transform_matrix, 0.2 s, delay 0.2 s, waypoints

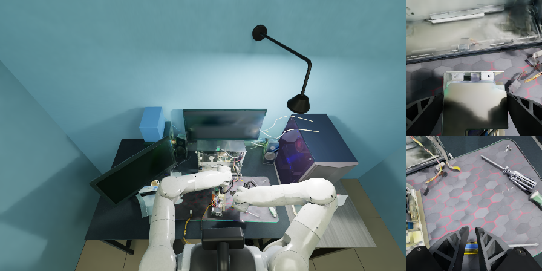R 357 -180 108, 38 -21 -90, -47 -88 1, 12. L 491 -66 52, 34 -6 -94, -18 -98 0, 68. Camera -50 56 1165, 65 -1 -76, -3 -100 -1
right matrix: 0.798 -0.466 0.383 0.357 -0.415 -0.885 -0.213 -0.180 0.438 0.011 -0.899 0.108; gripper: 0.012
left matrix: 0.924 -0.182 0.335 0.491 -0.171 -0.983 -0.063 -0.066 0.341 0.000 -0.940 0.052; gripper: 0.068

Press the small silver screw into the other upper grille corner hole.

right matrix: 0.793 -0.475 0.382 0.371 -0.422 -0.880 -0.219 -0.200 0.440 0.012 -0.898 0.098; gripper: 0.011
left matrix: 0.925 -0.182 0.335 0.492 -0.171 -0.983 -0.062 -0.066 0.340 0.000 -0.940 0.052; gripper: 0.027
